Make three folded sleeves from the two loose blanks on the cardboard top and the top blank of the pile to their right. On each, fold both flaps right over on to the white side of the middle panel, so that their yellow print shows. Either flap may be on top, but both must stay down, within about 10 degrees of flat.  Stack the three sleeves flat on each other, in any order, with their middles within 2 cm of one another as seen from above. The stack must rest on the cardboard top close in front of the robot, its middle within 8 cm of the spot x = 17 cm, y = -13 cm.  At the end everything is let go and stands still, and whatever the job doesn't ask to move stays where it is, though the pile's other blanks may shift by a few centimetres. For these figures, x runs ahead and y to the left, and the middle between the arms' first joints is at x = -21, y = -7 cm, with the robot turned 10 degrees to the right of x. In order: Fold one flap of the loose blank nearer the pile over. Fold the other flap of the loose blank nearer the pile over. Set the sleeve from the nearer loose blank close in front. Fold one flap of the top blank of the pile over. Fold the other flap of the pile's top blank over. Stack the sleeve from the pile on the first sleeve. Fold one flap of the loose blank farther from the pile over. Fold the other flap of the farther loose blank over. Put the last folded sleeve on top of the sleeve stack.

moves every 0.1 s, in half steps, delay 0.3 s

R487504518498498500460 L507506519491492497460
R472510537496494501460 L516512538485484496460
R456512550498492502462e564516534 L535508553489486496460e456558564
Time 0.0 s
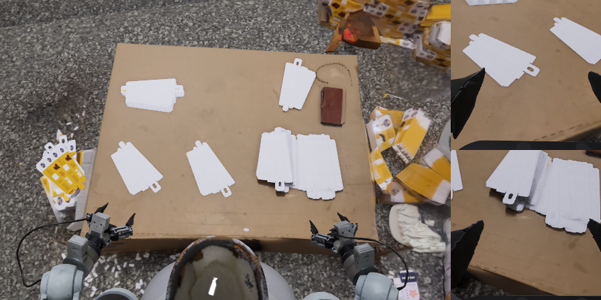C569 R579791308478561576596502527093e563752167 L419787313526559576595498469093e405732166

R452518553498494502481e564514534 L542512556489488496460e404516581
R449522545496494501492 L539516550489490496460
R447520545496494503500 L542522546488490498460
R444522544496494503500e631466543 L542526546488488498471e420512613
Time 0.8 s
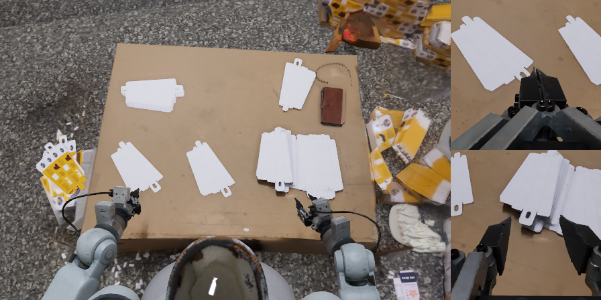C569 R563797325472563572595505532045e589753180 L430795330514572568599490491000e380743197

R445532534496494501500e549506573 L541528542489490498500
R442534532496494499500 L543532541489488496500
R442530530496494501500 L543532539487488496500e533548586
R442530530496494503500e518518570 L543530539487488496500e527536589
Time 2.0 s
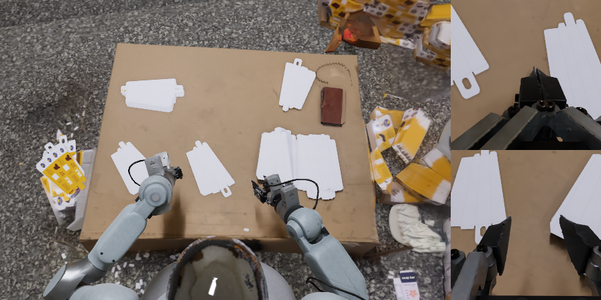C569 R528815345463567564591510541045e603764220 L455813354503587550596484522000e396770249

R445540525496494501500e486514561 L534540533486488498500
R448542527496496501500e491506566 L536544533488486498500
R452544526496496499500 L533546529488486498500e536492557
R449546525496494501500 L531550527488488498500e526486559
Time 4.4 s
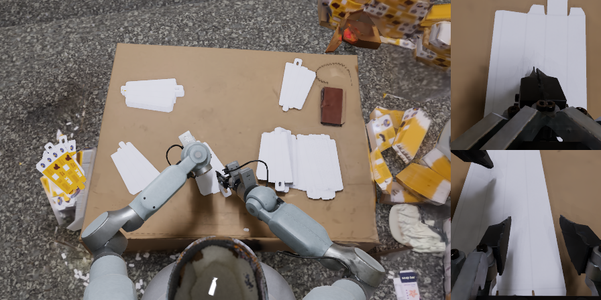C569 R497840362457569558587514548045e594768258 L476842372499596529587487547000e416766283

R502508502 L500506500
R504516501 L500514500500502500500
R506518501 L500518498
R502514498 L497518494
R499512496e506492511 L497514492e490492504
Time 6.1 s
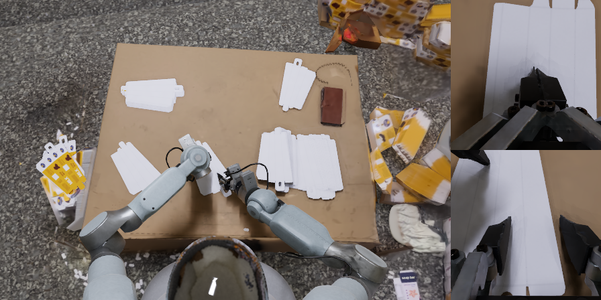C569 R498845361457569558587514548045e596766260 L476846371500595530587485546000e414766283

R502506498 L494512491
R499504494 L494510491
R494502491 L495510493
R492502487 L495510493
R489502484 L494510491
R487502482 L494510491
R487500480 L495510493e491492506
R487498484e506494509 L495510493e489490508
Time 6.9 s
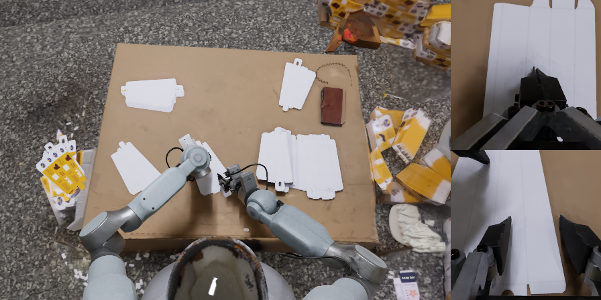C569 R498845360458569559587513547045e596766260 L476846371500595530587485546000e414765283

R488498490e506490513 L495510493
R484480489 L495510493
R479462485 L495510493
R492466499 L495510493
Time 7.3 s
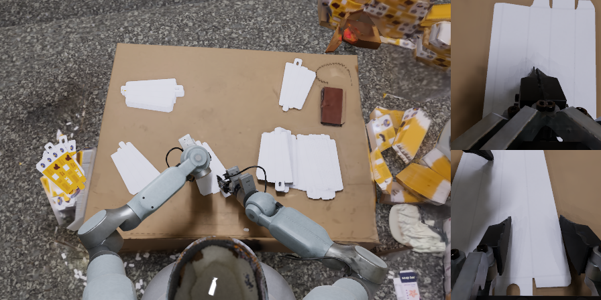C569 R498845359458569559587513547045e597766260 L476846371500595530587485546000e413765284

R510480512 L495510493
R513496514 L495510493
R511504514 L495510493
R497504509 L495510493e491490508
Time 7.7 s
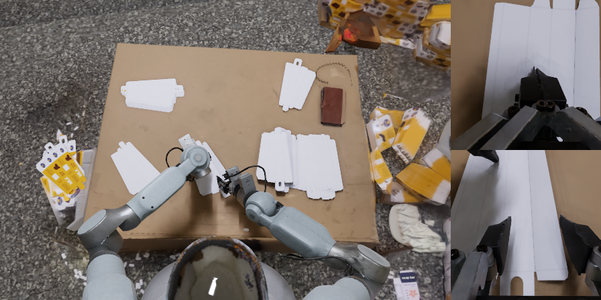C569 R498842357458570557587513548045e598765260 L476846371500595530587485546000e413764284

R490504504 L495510493e489490508
R479498497e494498513 L495510493
R474494492e494498513 L495510493
R468484493 L495510493
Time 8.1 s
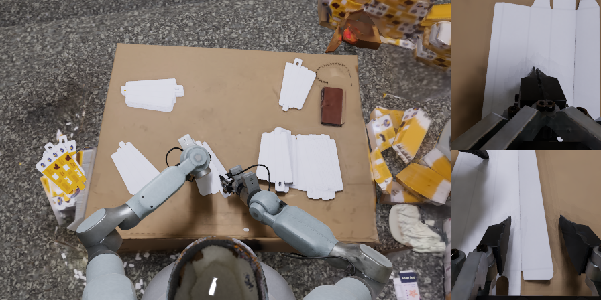C569 R500844358458570558587513547045e599764260 L476846371500595530587485546000e412764285

R464478490 L495510493
R455480485 L495510493
R443486477 L495510493
R452496478 L495510493
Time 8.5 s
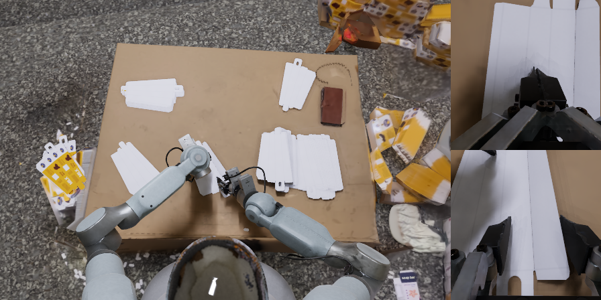C569 R497844357459570558587512547045e597765261 L476846371500595530587485546000e412763285

R461502484 L495510493e491490508
R465504486 L495502493e489488508
R471506487 L495494493
R487496494498500502460 L485488492498502500540
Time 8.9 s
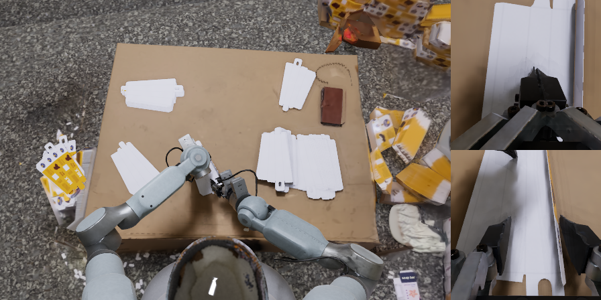C569 R491844355460570559588511546046e594767261 L476846371500595530587485547000e411763285

R493486495498500500460 L475482496498502500540
R507488507498500502466e512486512 L471482499500500500539
R522490523501500504485e518482513 L478486500500500500521
R534496531 L482490499500500500508
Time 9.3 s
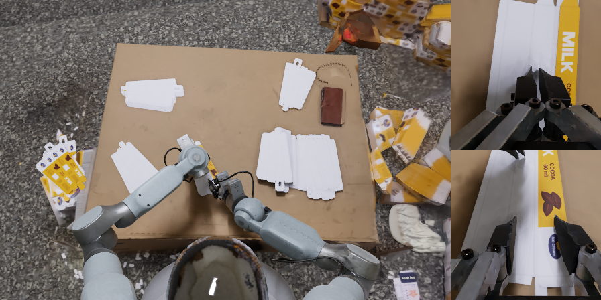C569 R488844352459571557587513547015e594767262 L472844370500596529588487546024e409761286

R522496523 L488494498
R507496515 L486498498
R500498510 L483500497e480486501
R497498509 L488500500e483486505
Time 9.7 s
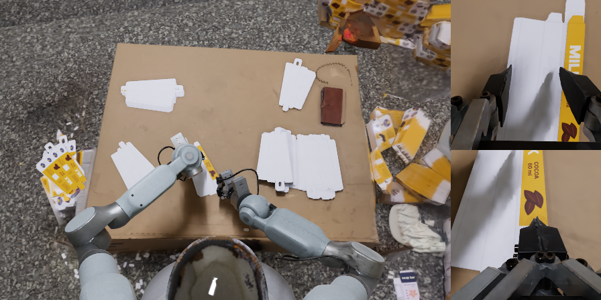C569 R492845355458571557587514547000e596765262 L469842370500596529588486546044e405760285

R496498503 L496504501
R496500501 L502510498
R496502499 L498512498
R497504494 L497512496
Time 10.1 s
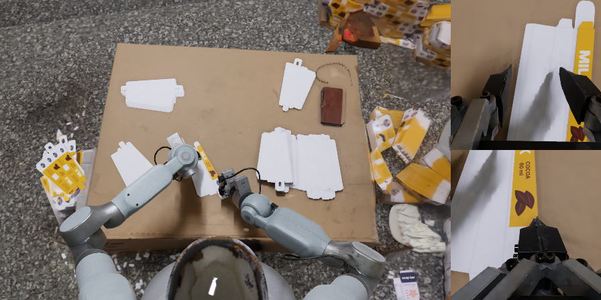C569 R494845356458570557587514547000e596765263 L467843370500596529588486546044e403758285

R499508492 L497510492
R500510490 L496510490
R500512490 L497508494
R500510490 L497508494
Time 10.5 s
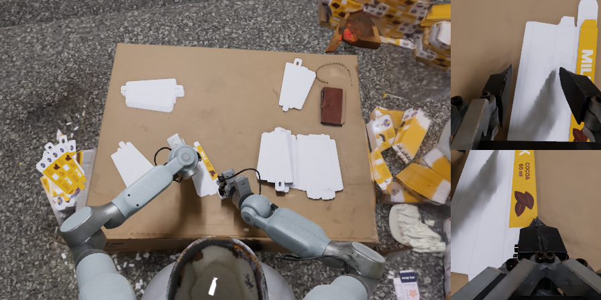C569 R494846356458569558587514547000e596765262 L466844369500596529588486546044e403758285

R500510490 L497506494
R500510490 L497506494
R500510490 L497506492
R500510490 L497506492
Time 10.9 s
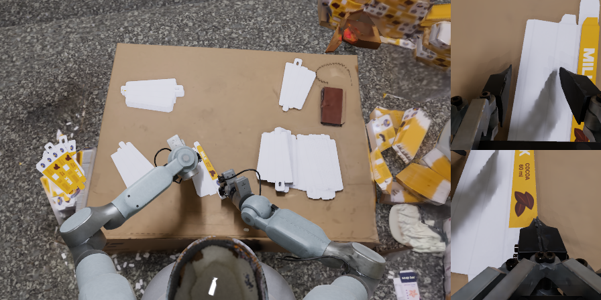C569 R494846356457569559587514547000e596766262 L466845369500595530588486546044e403758284

R500510490 L497506494
R500510490 L497506494
R500510490 L497506494
R500504490 L497506494
R500498490 L497504496
R493496493498504498500 L497504496
R484494501500508500500 L497504496
R485504494 L509502494498504500500
R493514485 L519500495498508500500
R500512488 L523500494
R500510490 L525500494
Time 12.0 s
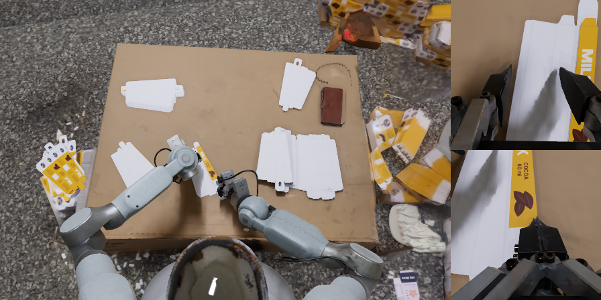C569 R493845355460570560589513544000e595766262 L466845369500595530588486546044e403758284

R500510490 L529498493
R500510490 L533498492
R500510490 L531496493
R498510490 L531494493e502492512
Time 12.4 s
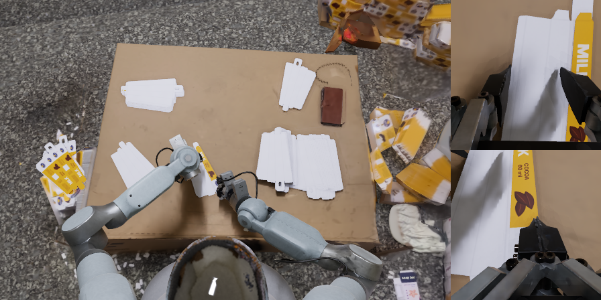C569 R492846355460568561589514544000e594767261 L467845369499596529589488544046e404758285

R498510488 L536474496e501488516
R498510488 L539454502501504496500
R498510488 L517460495503504493500
R498510488 L489480484501502494500
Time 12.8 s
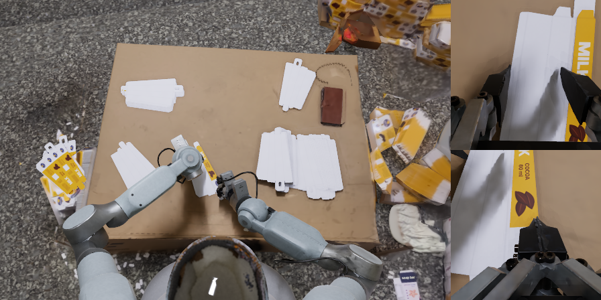C569 R493846355460568561589514544000e594767261 L468844368498596529589489545046e404758286

R498510488 L483504485
R498510488 L493512497
R498510488 L507512503
R498510488 L507516505
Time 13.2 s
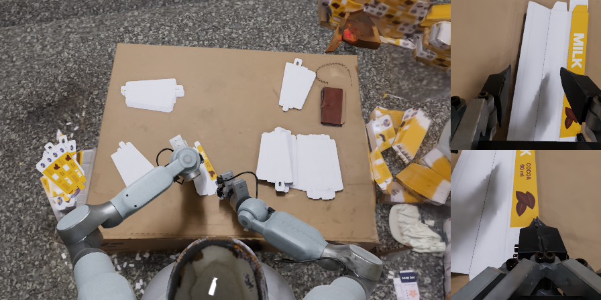C569 R493846355460568561589513544000e594767261 L468840366500596528589487544046e401756285

R498510488 L516508510
R498510488 L523498514
R498510488 L530486519e518492523
R498510488 L530478521e519490527
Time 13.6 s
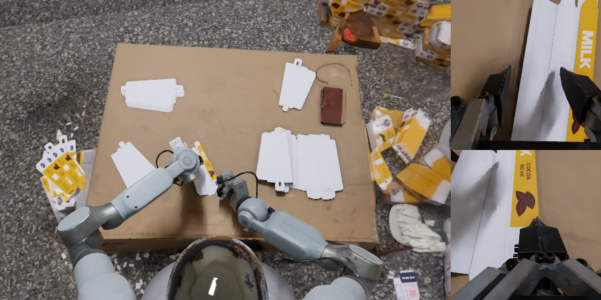C569 R493846355460568561589513544000e594767261 L469844366500596528589487544046e402757286

R498510488 L541484526
R498510488 L551492528
R498510488 L545506525
R498510488 L534514523
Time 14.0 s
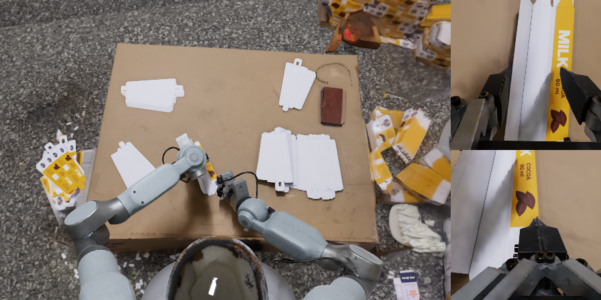C569 R493846355460568561589513544000e594767261 L476841370501596529589486543046e408757290

R507498491491504497500 L516514513
R517484495487510494500 L505508507
R534466507487512494520 L501498504
R539450518491512497520 L501492504
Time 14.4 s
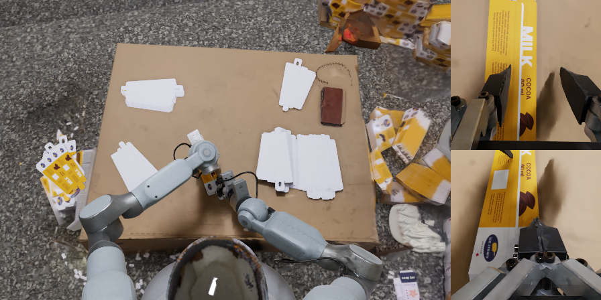C569 R493845355460569560589514543000e595767261 L483843373500596528589487543046e415757293

R528454522498508500517 L501492504
R522460521498506500506e520478521 L495490483495500505526e494486511
R525464516496508499500e521472527 L492488465487502508526e496484515
R526460522498506498500 L495486468487502508520
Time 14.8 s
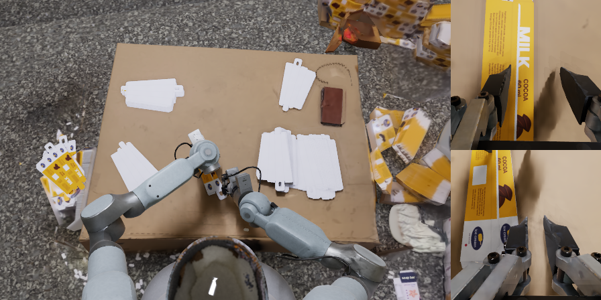C569 R500842354468577556593513535017e596766261 L484844373500596529589487543046e415757294

R516470511498504500500 L498486476491500506507
R516474513 L503492483494502503500
R512474512e520470523 L503496491496502503500e497482517
R508476511e523466529 L501498494e495476519
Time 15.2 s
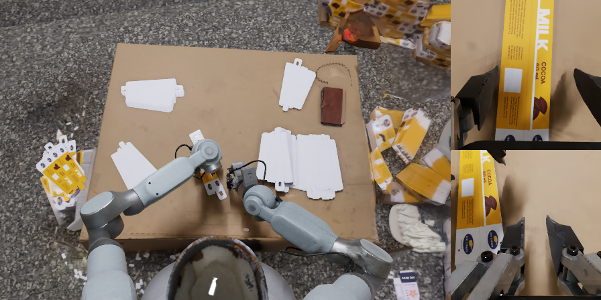C569 R506837356472579554594513530020e599762264 L481843366495598520590495544071e415755296

R506480511 L496496501500500502500
R503484506 L497498496498500502500
R505484505 L501498496
R505484505e515474520 L501498496498500500500e499480516
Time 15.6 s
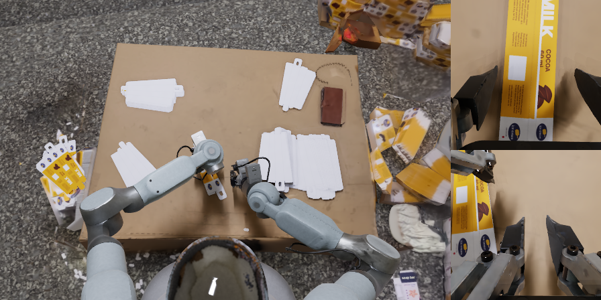C569 R509834358472579554595513529020e603758267 L481843364493598518590498544071e415753298

R503484508e514472524 L499498496e497474521
R499486506 L497494507
R494490503 L501496504
R494492503 L503496504
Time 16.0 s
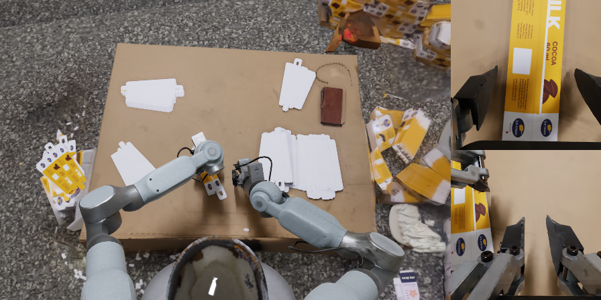C569 R511832359473579554595513529020e605755268 L481843362493599516590500544071e415751299

R494492503 L503494504
R494492503 L503494504
R494492503 L503496504
R496494501
R498496500
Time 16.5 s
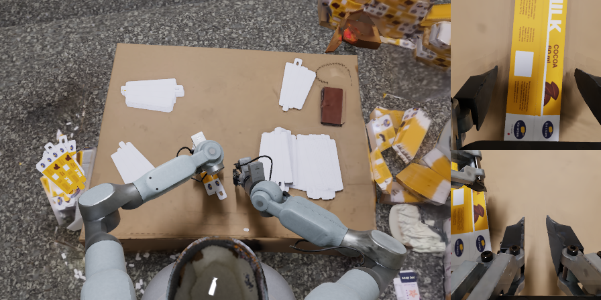C569 R511832359472579554595513529020e605754269 L481843362492598516590500544071e414750300

hold
hold
hold
L500510500498504500500
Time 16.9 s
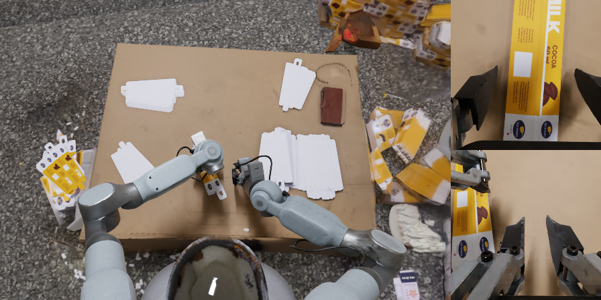C569 R510831359472579555595514529020e605753270 L481843362492598516590500544071e414750300

L498520500498510500500
L496522501500506502500
L494518499
L497510496500500502476e499490508
L498506498500500500476e497488509
L496504501500502500482
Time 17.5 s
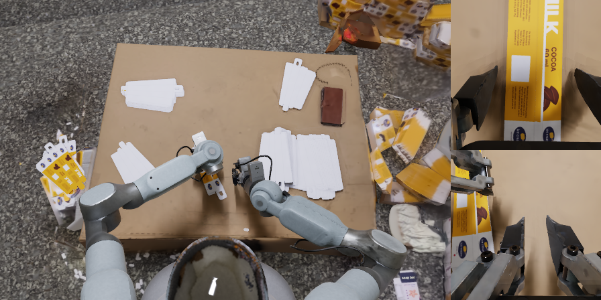C569 R511831359472579555595514529020e606753270 L481846363493598516592500540071e415749301

L495506495498500502493
L495506495498500502494
L495506495498500502494
L495506495498500500495
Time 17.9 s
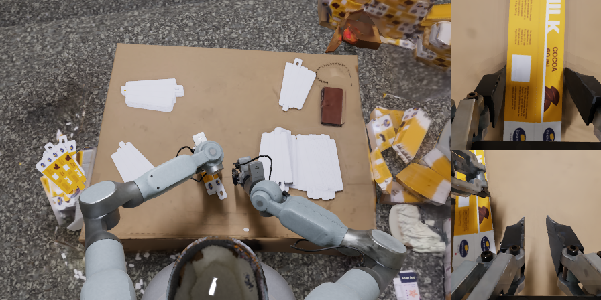C569 R511831359472579555595514529020e606753270 L482845363493598517592499540054e414748301

L495502495498500500505
L495496495
L495484495
L498472498
L503476504e494480511
L503490504e498484511
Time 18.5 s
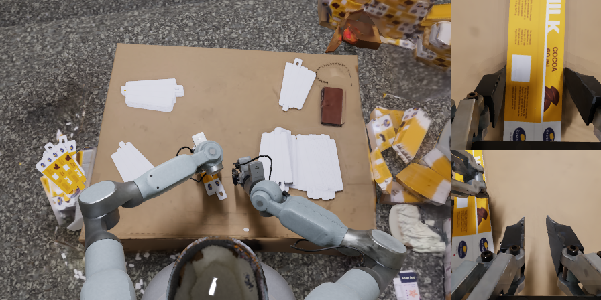C569 R511831359472579555595514529020e606753270 L481845362493599515591500540054e414747302

hold
hold
hold
R523496506493506497500 L510492484500504500500
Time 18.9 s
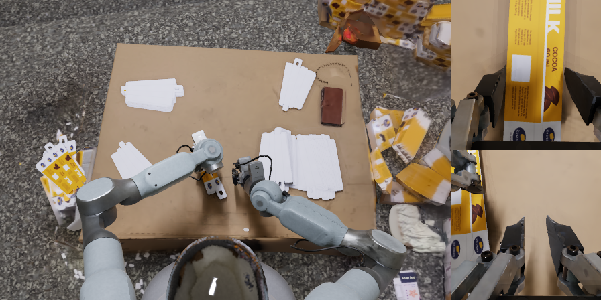C569 R511831359472579555595514529020e606753270 L481842363493599516592500540054e413745303

R545494515487514494500 L523486470500510500500
R562486530491514493500 L535488458498510500500
R568488531493512495500 L539492453498508500500
R574492528491512495500e525462514 L540496451498508500500e508490511
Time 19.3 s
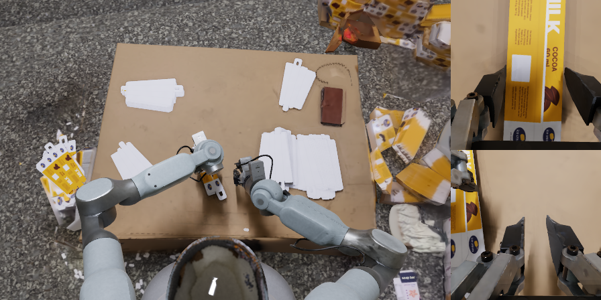C569 R515831359476582551596513524020e606752270 L483841360494599516593500538054e413745303

R574492530491512495500e523458518 L538502449498510500500e508488513
R576492532493512493500 L539502453500510500500
R571498525491512493500 L539504453500508498500
R569498527491512495500 L534510458
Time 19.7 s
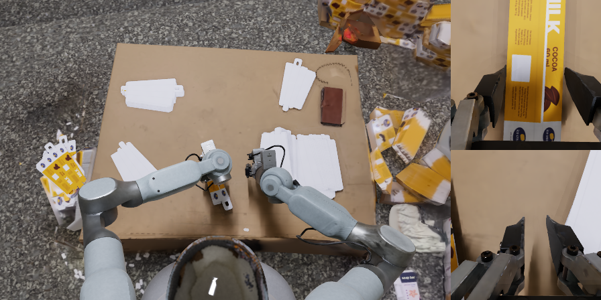C569 R528829364482586547598512515020e609747272 L490840350494599515594501533054e415745304

R574496530493512495500e517462515 L525516465e518496509
R576498528493512495500e517456519 L523518468e520492513
R573502526491510495500 L514512486
R565508524491510495500 L505508495
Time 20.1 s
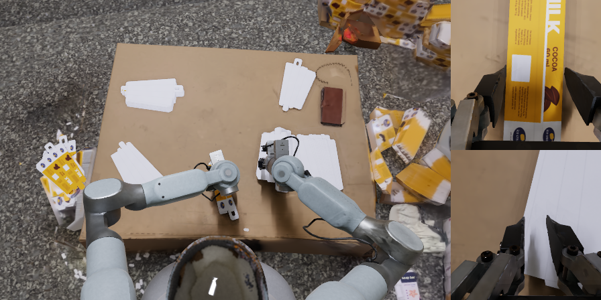C569 R541829368489590542599509507020e612742274 L497842342495599514595500530054e417746304

R556508521493510495500 L500506500
R545504517495508497500e505470517 L500506498e507482515
R527500514e507466519 L500504500e507476517
R526506510 L499500504
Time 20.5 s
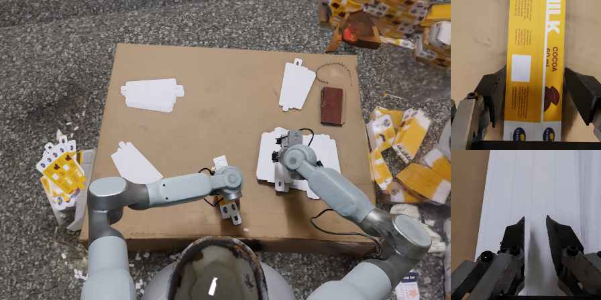C569 R553829372494592538600507500020e614737277 L499844340495599515596500529054e419745306

R521512507
R521514507
R519512505e504476512 Le506484513
R517510503e505470515 Le507480515
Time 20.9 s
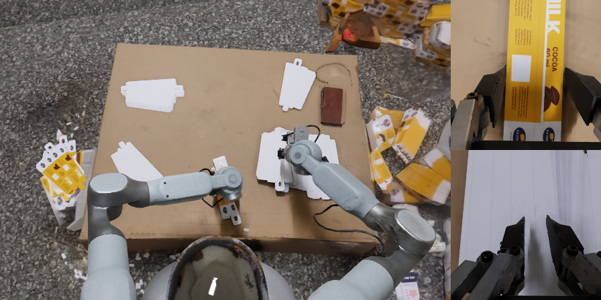C569 R558830374495593537600506498020e615732279 L498844340495599515596500529054e419742308

R519506505 L499498504
R515506506
R513508504
R513506504e500480512
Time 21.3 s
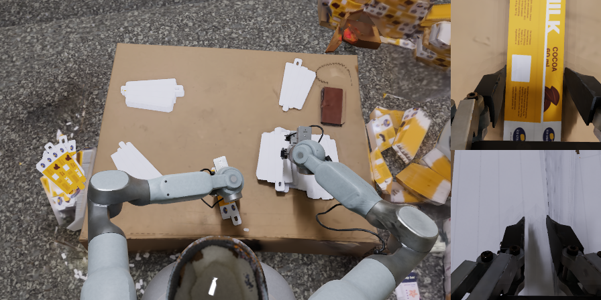C569 R561832375495593537600506498020e615729281 L499844340495599515596500529054e419740309

R509504503e500480512 Le506484511
R509502503 Le506486509
hold
hold
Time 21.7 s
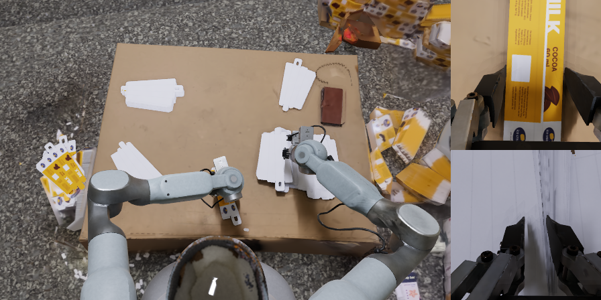C569 R563833376495593537600506498020e616727281 L499845340495599514596500529054e420740309

hold
L500500500500500500514
L500500500500500500514
L500500500500500500511
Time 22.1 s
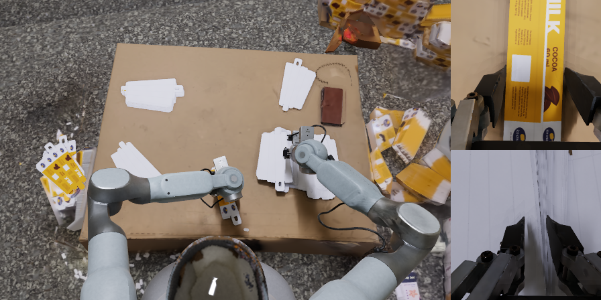C569 R563833376495593537600506498020e616726282 L499845340495599515596500529054e420738310

L500500500500500500505
hold
hold
hold
